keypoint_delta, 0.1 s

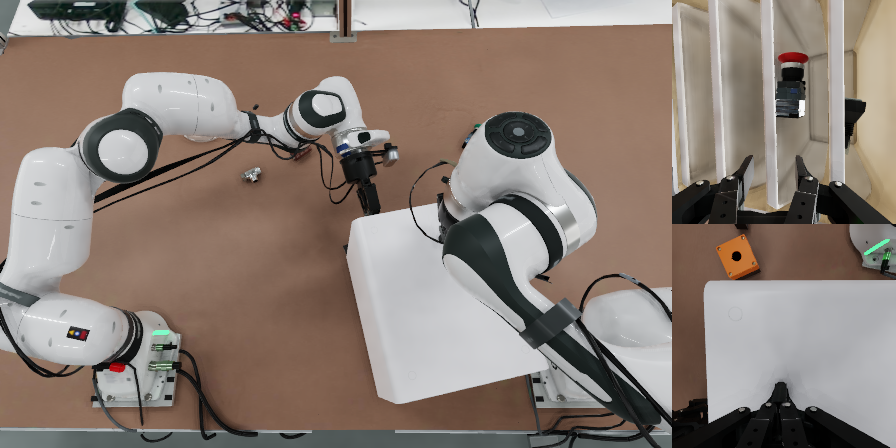R 193 731 243, 2 100 -1, 23 -1 -97, 1. L 72 862 313, 28 29 -92, 8 -96 -28, 44. Camera 1035, -2 94 35, 100 2 0

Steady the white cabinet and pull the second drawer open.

R500512499498499497495500505 L503511489501502499501509504
